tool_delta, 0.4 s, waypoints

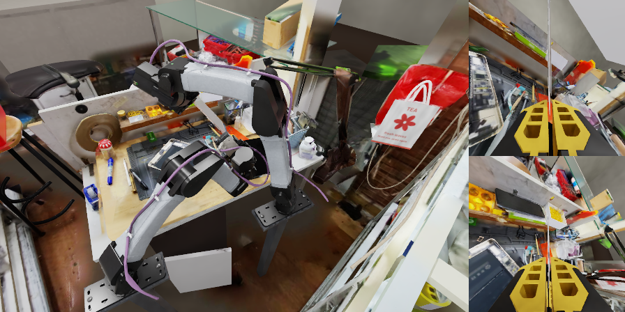R -155 408 663, 8 54 84, 76 -58 30, 2. L -17 572 635, -41 -8 91, 76 -58 30, 2. Camera 682, 1 73 69, 100 -1 0

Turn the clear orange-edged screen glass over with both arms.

R501561457521492536498 L554487466488493540498
